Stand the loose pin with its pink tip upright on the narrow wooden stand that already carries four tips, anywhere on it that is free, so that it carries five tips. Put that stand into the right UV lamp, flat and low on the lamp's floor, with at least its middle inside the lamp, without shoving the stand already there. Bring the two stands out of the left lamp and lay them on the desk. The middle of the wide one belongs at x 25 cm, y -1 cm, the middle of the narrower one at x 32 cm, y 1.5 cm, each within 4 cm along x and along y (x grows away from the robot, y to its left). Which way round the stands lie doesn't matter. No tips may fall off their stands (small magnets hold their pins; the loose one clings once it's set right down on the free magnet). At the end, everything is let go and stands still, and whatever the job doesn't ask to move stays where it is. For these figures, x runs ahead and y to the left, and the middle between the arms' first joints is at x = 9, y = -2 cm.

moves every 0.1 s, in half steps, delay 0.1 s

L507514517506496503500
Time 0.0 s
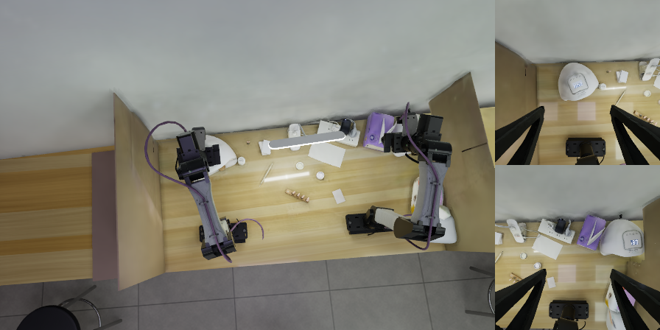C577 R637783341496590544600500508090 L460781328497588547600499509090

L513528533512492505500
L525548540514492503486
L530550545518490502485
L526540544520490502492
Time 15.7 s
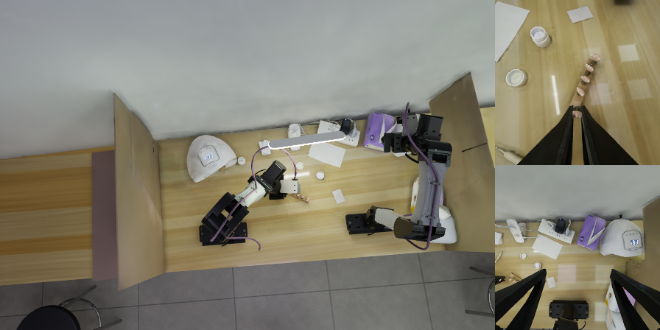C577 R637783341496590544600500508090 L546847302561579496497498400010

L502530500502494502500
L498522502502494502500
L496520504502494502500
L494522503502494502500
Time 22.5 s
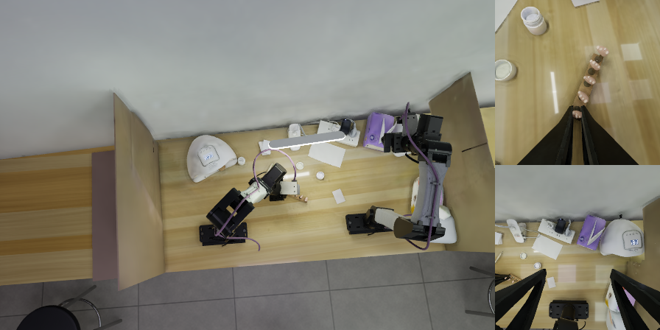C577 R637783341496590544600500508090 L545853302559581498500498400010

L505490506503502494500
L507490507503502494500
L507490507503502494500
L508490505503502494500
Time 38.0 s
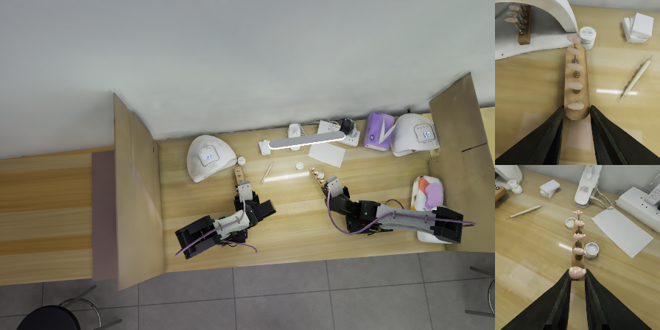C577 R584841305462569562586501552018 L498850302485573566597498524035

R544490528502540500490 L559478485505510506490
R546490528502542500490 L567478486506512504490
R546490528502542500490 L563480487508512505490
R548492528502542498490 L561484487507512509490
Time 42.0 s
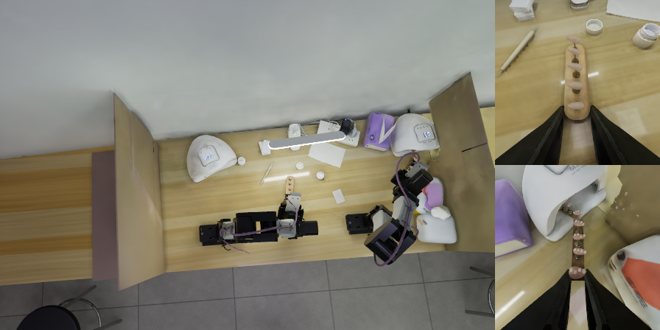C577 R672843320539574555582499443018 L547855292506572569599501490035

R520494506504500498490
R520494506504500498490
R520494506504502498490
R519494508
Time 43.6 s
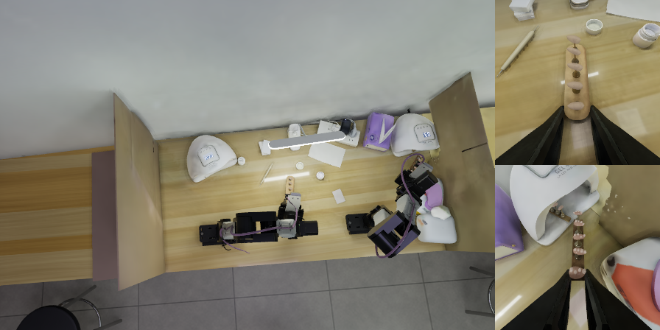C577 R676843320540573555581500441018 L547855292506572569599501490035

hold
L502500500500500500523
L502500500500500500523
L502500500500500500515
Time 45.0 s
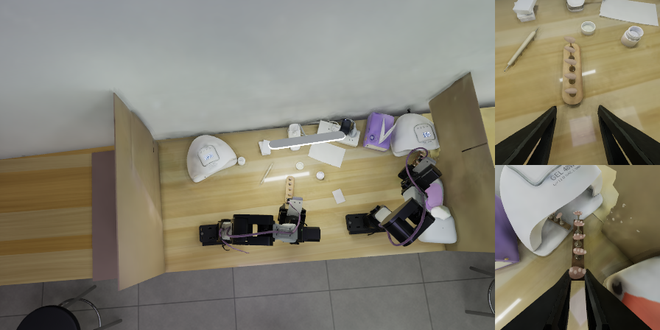C577 R681845326538575554582501442018 L548850286507573568599500489056

R520500544500486498490 L433444488504488504500
R519500538500486498490 L409460508503484506500
R519496534500486498490 L392478523503482508500
R516496527502488496490 L391490531503484508500
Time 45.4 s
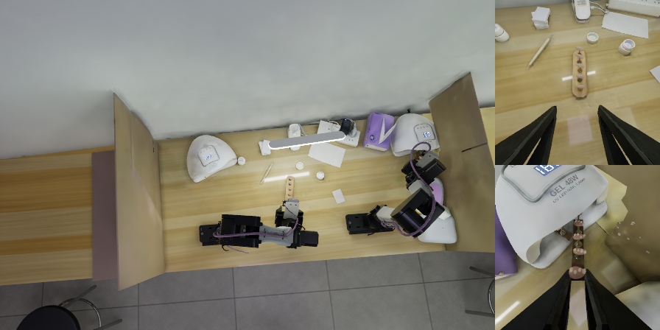C577 R685846333535575556584501446018 L540841284506573568600497494056

R516500525502488498490 L398496540503484506494
R514502523500486498490 L406500546503484506494
R514502523500486498490 L412504547505486506500
R516498523502486496490 L416508549505490506500
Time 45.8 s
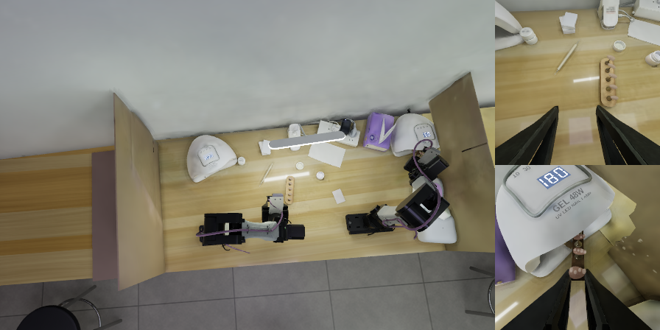C577 R687846336532575558587501450018 L527841290500573568600498503051

R516500523502484496490 L420508549505492506500
R516500523502484496490 L423508552505492506500
R518500524504482496490 L426508550505492506492
R518498524506482495490 L428510550505494506492
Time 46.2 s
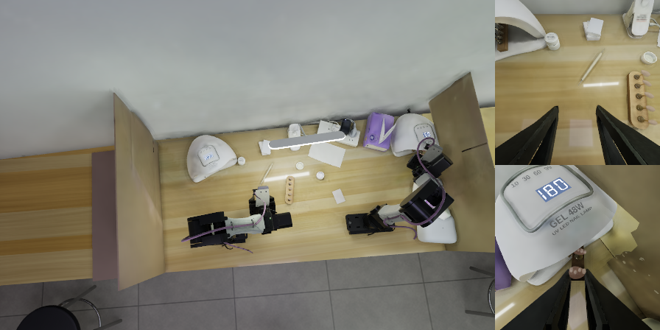C577 R691846340530574561589501455018 L512842298493573568599499512047

R518498522508482495490 L428512550505494506495
R514500521508480495490 L429512550505496506495
R514500521510480495490 L432512548506496504500
R514500521511480493490 L434512547504498504500
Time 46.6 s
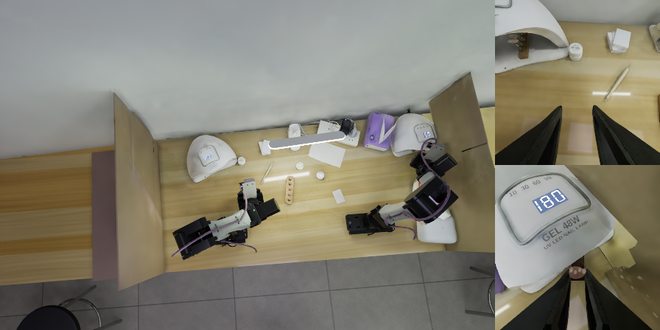C577 R694846342527571564592501460018 L500844305486571569598500520040

R510502521513480493490 L436510545506498503500
R508504519513480493490 L438510545506498503500
R508506519512482495490 L438508545508498501500
R508508519510484495490 L438510543506496501500
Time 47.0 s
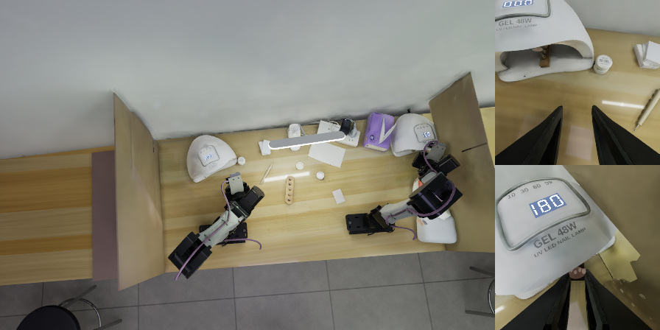C577 R696848344524567570594501467018 L484846312478570568595500531039

R506506519510486495490 L444510539508496501500
R503506516508486495490 L457508536508498501500
R501506512506488497490 L468508525506500501500
R501506510506490499490 L474508518504498500500
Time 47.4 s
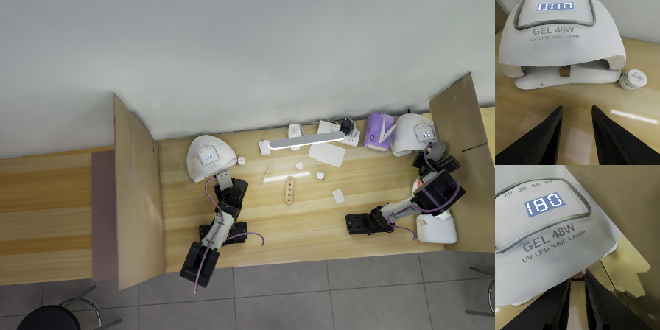C577 R697849346522565573596501471018 L474848315472569567592500539039

R501506508504492498490 L479510510502498500500
R499506506504494498490 L481508508502496498500
R499506506502494498490 L483506507
R498512504 L492504505
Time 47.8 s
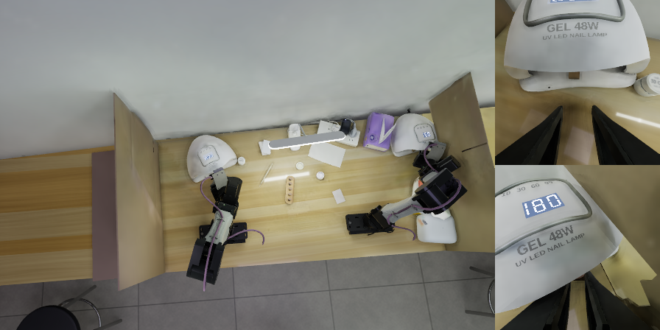C577 R698849347521563575596500473018 L470850316469570564590502543039

R496518502 L499502506
R494520499 L503500506
R492520499500494502490 L501500506
R492522499500494504490 L502500504
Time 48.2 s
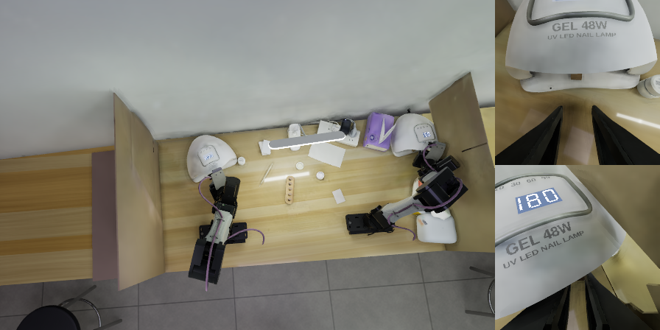C577 R698851348521562575596500473018 L469850316469570564591501542039

R490520499500496504490 L502500504
R492516499
R494508499
R492508499
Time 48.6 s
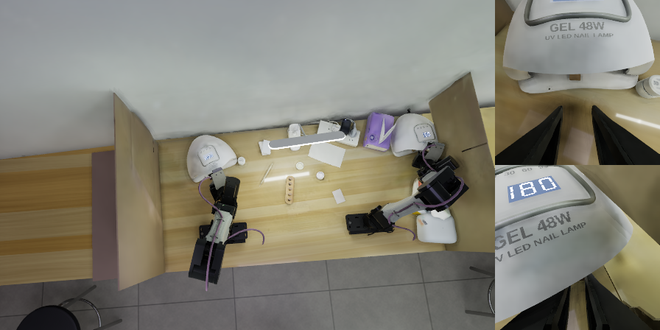C577 R698852348521563575596500473018 L470850316470569565591500542039

R492510497
R492510497
R492510497
R492508497
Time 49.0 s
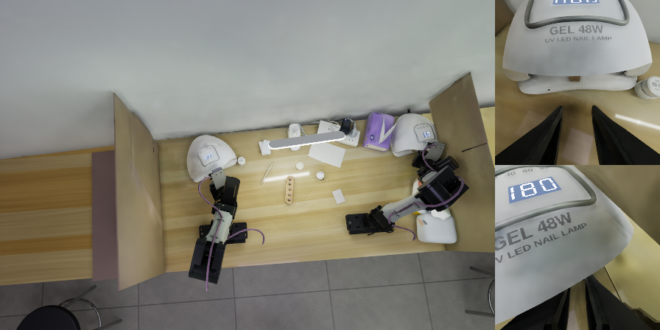C577 R698853348520563575596501474018 L470850316470569566591500541039

R494504497
R496504498
R496504496
R496504496
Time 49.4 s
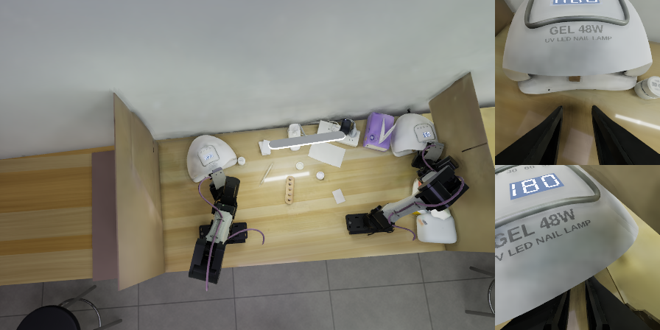C577 R697853348519562576597501475018 L470850316470569566591500541039

R496504496
hold
hold
hold
R500502500498500500514
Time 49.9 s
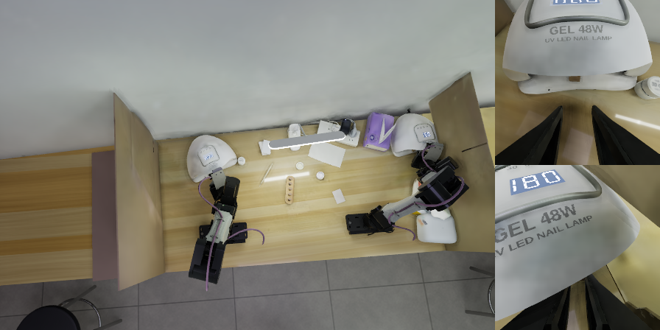C577 R697853347519563576597501475018 L470850316470569566591500541039

R500502500498500500512
R500502500498500500509
hold
hold
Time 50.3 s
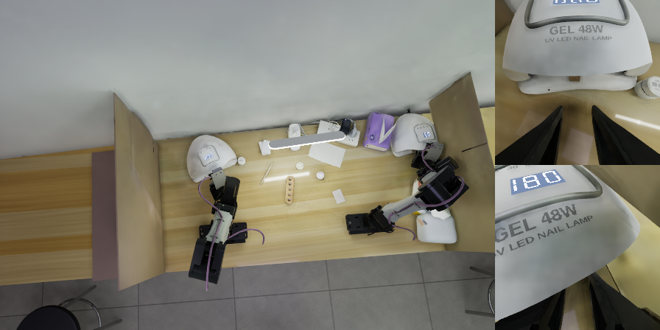C577 R697853347519563576597501475029 L470850316470569566591500541039

hold
R497494492496504502500 L494488526514498503500
R493488485494506503500 L489474555528496504500
R495486486494508503500 L491468561532496503500
R496476482494510501500 L486466565534496505500
R496474480494512501500 L482464569536496507500
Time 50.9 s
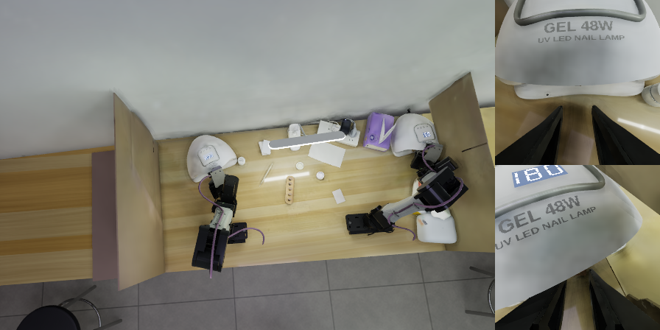C577 R696853346519565574596502474029 L468852320468567567590500543039

R488470471490512505500 L479474560531496509500
R483466466487514507500 L481474553529498509500
R468456457487512507500 L486468549532498507500
R456458452487510507500 L490466547532498507500
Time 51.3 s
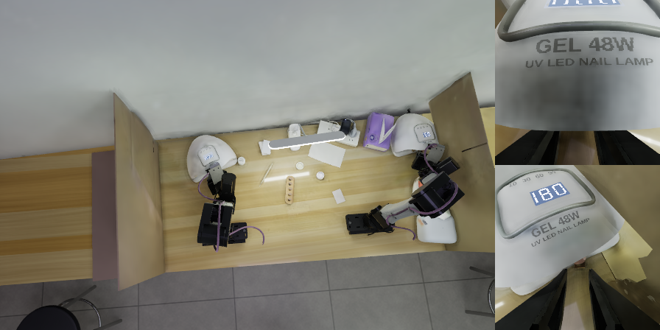C577 R695848343521568571595501470029 L465854325464562570590501545039

R456470456489508507500 L493470540526500506500
R461480459491508507500 L492478527520500506500
R463490461492506505500 L492486517514498505500
R467492463494506505500 L495494512508498503500
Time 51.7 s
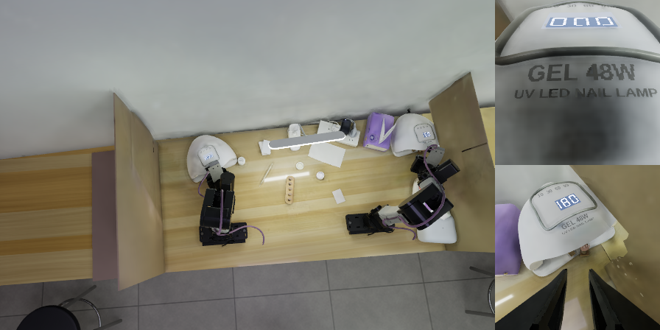C577 R689842337522570568595501467029 L464853328463556574590500545039

R475488468496506502500 L495496510506498503500
R482488474 L497500506
R486490477 L497500506
R488490481 L498498504
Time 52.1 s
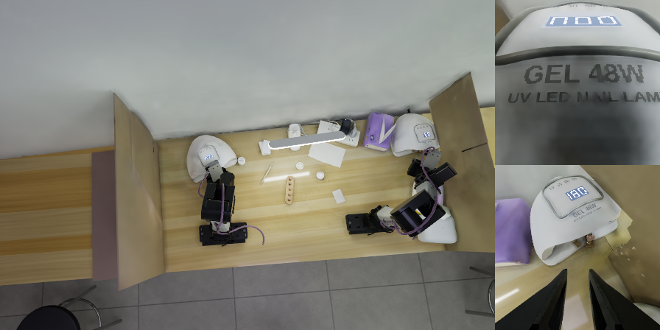C577 R684840333522571567594502467029 L463854329462554575589500545039

R490490481500504498500
R490490481
R492488481
R495490488
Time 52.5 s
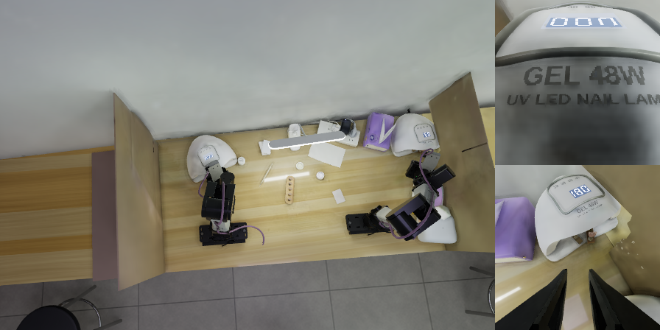C577 R683839331523571567594502466029 L463853329462554575589500545039

R499492492
R499498494
R499498494
R501496494
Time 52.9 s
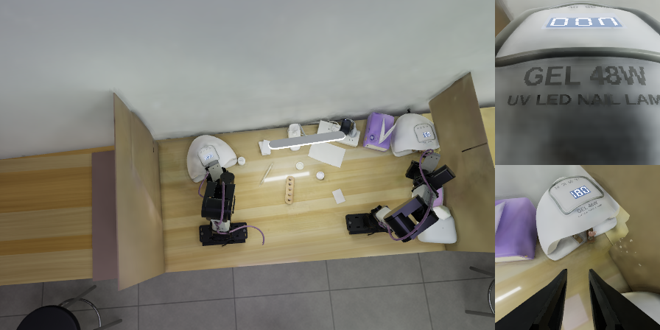C577 R682839330523571567594502466029 L463853329462554575589500545039

R501496494
R501496494
R500498496
hold
hold
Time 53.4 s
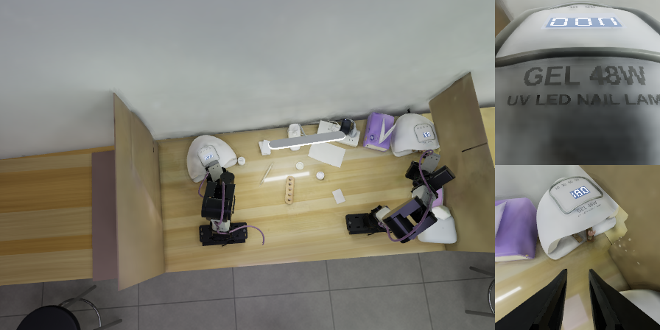C577 R682838330523571567594501466029 L463853329462554575589500545039

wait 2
L500500500500500500492
L500500500500500500492
L500500500500500500484
L500500500500500502484
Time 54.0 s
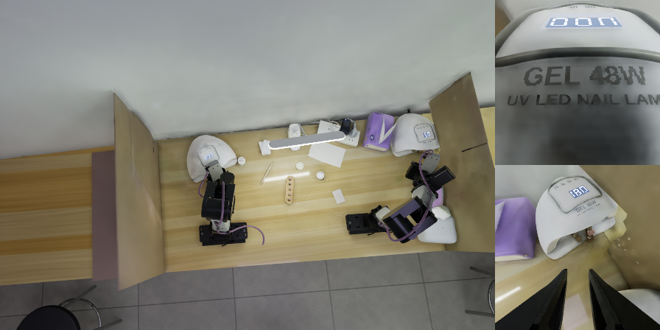C577 R682838330524571566594501465029 L463853329462554575589500545029

L500500500500500500484
L500500500500500500487
L500500500500500500488
L500500500500500500492
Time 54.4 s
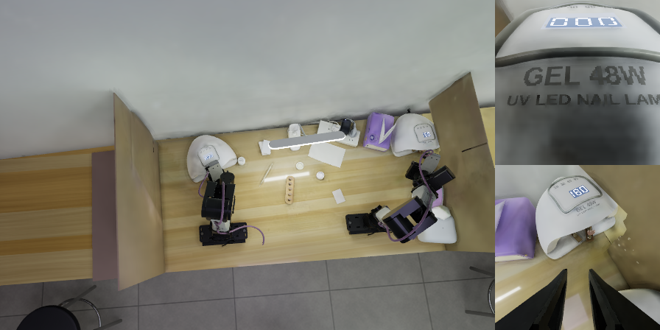C577 R682838330524571566594501465029 L463853329462554575589500545020

L500500500500500500492
L502504478492496501492
L502510456486490503490
L515502439484486503490
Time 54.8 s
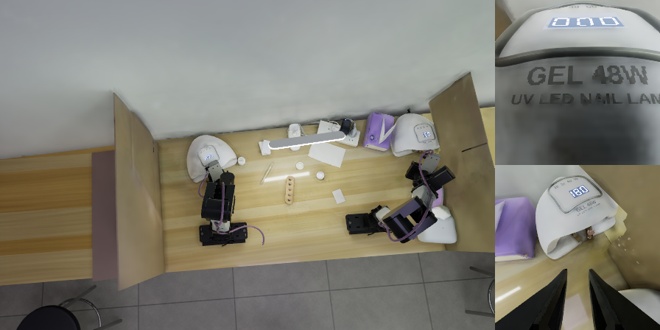C577 R682838330524571566594501465029 L463853328461555574589501546020

L526498430486486503490
L532492426490484501490
L529494420492482501490
L527498416492484501490
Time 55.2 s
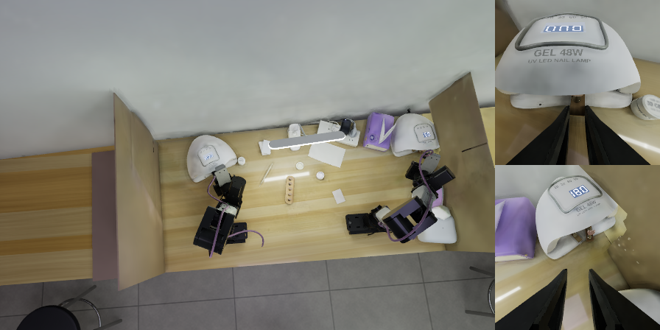C577 R682838330524571566594501465029 L472849322462555574589500545020

L525494418496484502490
L519496419498484500490
L513496423500482500490
L508492424502484502490
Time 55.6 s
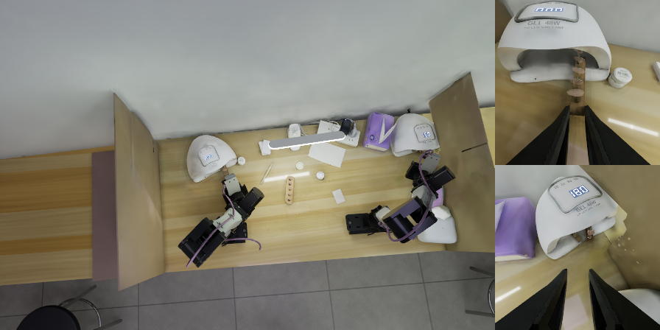C577 R682838330524571566594501465029 L483849312467558574591498542020

L510488427502486502490
L521480440504496504490
L530476450506502504490
L529474462505506506490
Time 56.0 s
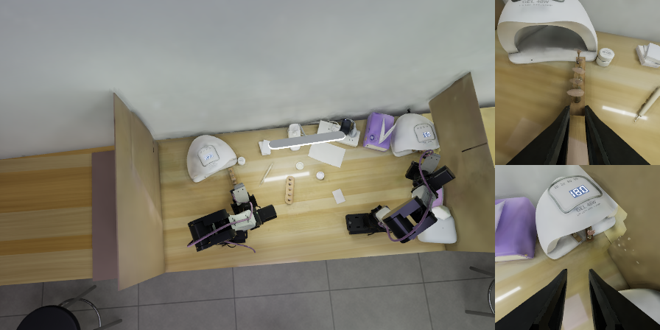C577 R682838330524571566594501465029 L492849302470560575592497539020

L538476481505516508490
L544478498505524510490
L542482506505524512490
L557482515505532510490
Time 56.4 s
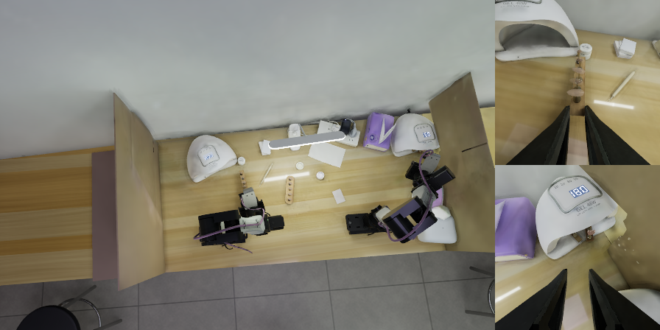C577 R682838330524571566594501465029 L502847299479559578595495530020

L573480520507536509490
L568480522509534507490
L580480525510540503490
L586482529512544503490
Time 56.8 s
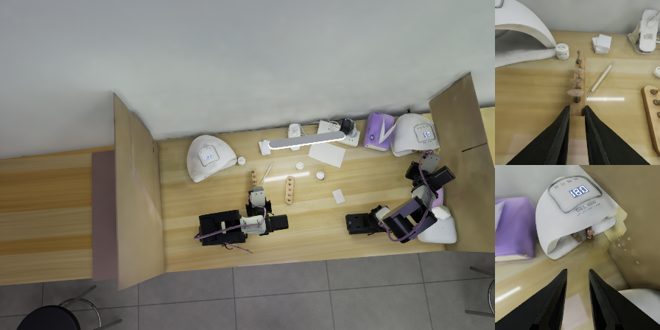C577 R682838330524571566594501465029 L512846301491559581599496514020

L572484526510538503490
L572490524510540505490
L580496525508544505490
L578506523506542504490
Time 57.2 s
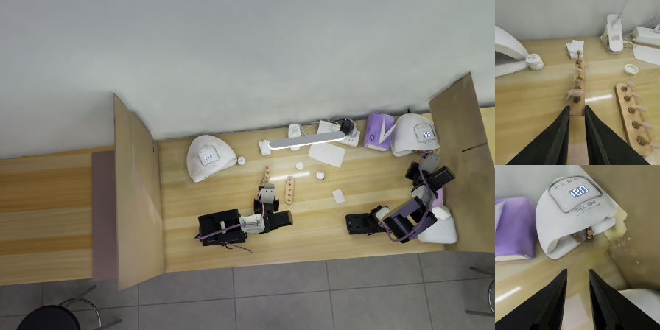C577 R682838330524571566594501465029 L524845305508555583600497493020

L575508520504540502490
L563512515502532498490
L551514514502526496490
L534522507502516496490
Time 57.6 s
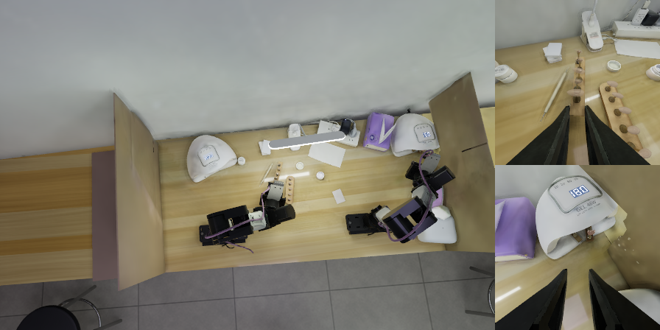C577 R682838330524571566594501465029 L532847309518554582598499479020

L520524502500510496490
L512522499501504494490
L506518499500502496490
L502516498
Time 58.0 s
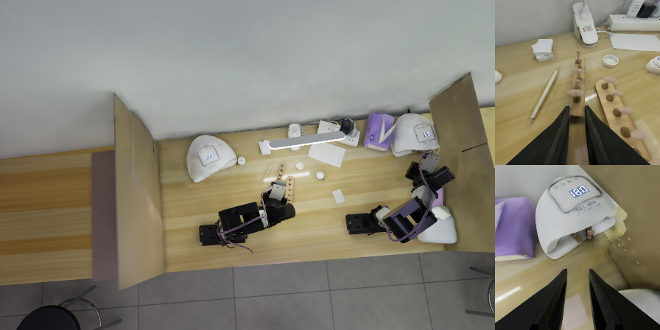C577 R682838330524571566594501465029 L534852309521554581597500475020

L498514496498502500490
L496514496
L496516496498502502490
L496516496
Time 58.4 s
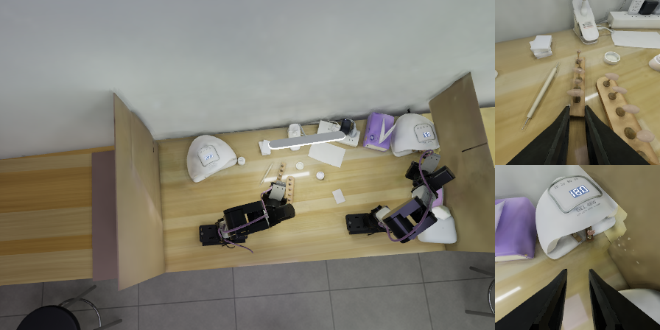C577 R682838330524571566594501465029 L534854309521554581597500475020

L496510496
L498504496
L498504496
L498504496
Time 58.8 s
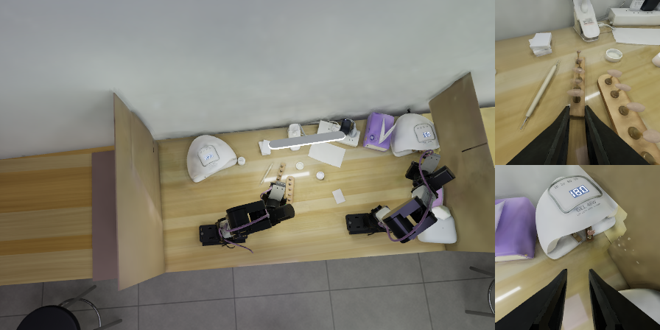C577 R682838330524571566594501465029 L533855309521555581597501475020

L498504496
L498504496
L498504496
L500504498
L500502498
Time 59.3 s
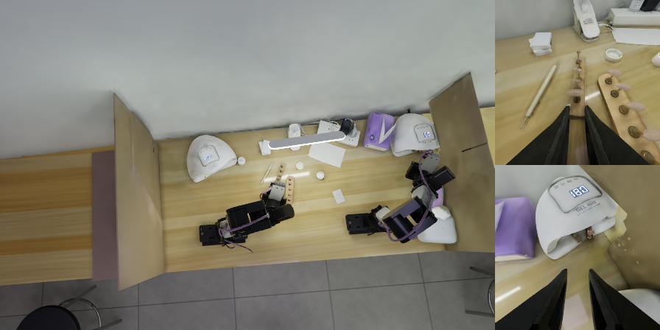C577 R682838330524571566594501465029 L533855309521555581597500475020

hold
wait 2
L498502498498500502522
L498502498498500502522
L498502500500500502515
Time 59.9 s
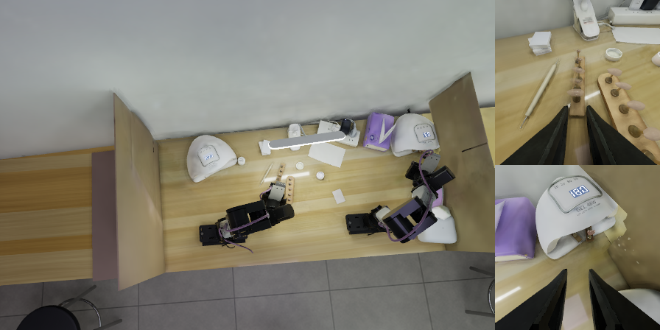C577 R682838330524571566594501465029 L533855309521555581597501474032

hold
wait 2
L491494491500500504500
L482486480497498508500
L478474476497496508500
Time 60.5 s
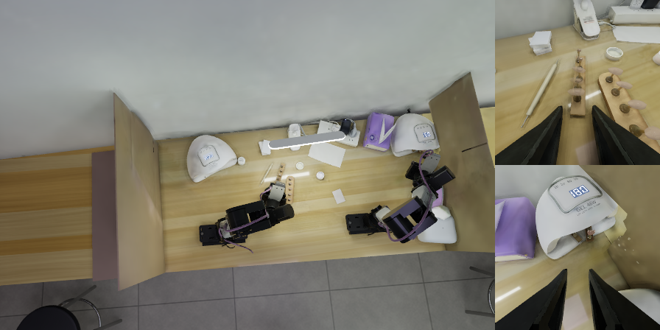C577 R682838330524571566594501465029 L533855308521556580597502474040

L480464476499494506500
L480448478504492504500
L482432476506492503500
L490428481506494497500
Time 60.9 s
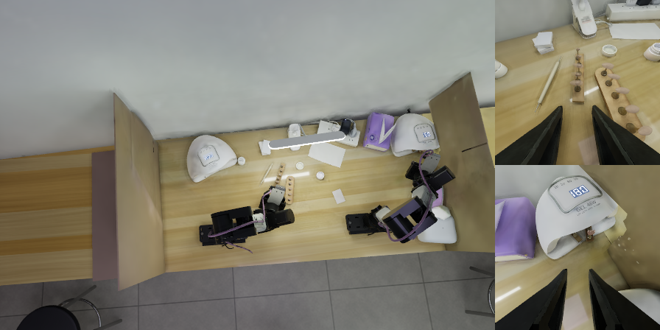C577 R682838330524571566594501465029 L532849302521558578596503472040

L493436485506494495500
L488464495506494499500
L488480501506494501500
L491486507508492499500
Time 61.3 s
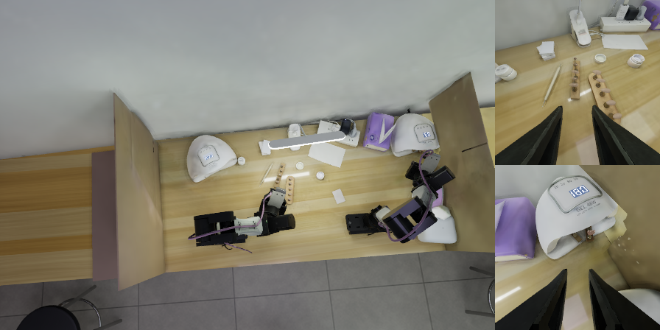C577 R682838330524571566594501465029 L532843300523558578596501472040

L497482508508494497500
L501482508508494495500
L503482508508494495500
L503482506506496495500
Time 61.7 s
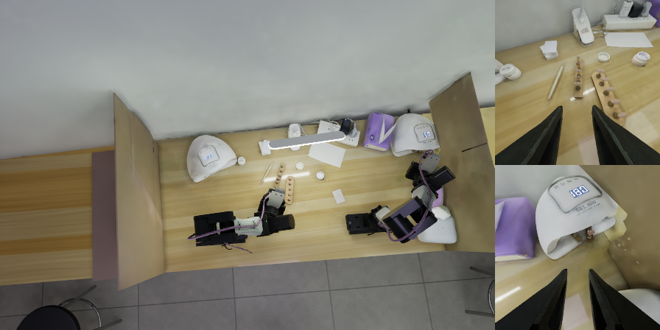C577 R682838330524571566594501465029 L530843300521558579596503473040

L506484504504496494500
L504490504
L504496502
hold
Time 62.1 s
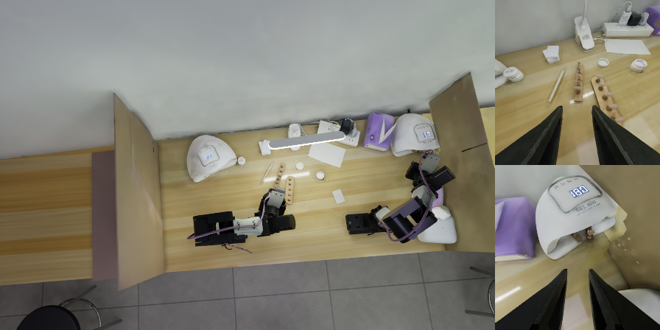C577 R682838330524571566594501465029 L531841301520555581597502475040

hold
hold
hold
hold
